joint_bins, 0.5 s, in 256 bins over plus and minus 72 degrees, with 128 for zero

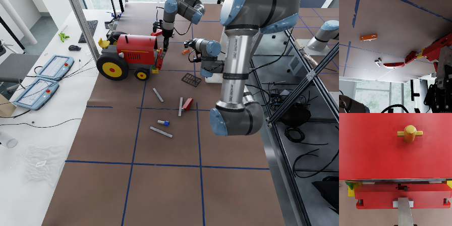R joints 30 -35 97 -109 102 72, 448 6 217, 14 -1 -99, -7 -100 0, 21. L joints -11 -98 -123 -157 -77 166, 286 69 319, 38 -82 -42, 91 42 0, 30. Camera 375 1114 1009, 2 -56 -83, -100 -3 0

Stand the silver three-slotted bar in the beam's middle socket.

128 128 127 129 128 128 0 128 128 128 128 128 128 88
